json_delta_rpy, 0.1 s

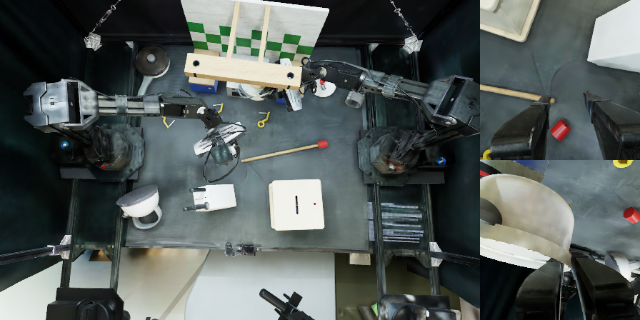R 163 -39 154, 0 67 -74, -93 -27 -24, 4. L -35 60 124, -48 -36 -80, -44 89 -13, 32. Camera -200 22 1029, 18 1 -98, 2 -100 -1

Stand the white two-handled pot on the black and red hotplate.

{"right": {"position": {"x": 13.5, "y": 8.7, "z": -1.9}, "grip": 0.00}, "left": {"position": {"x": 10.1, "y": 3.1, "z": -5.3}, "rotation": {"roll": -0.1, "pitch": -0.4, "yaw": 6.0}, "grip": 0.50}}
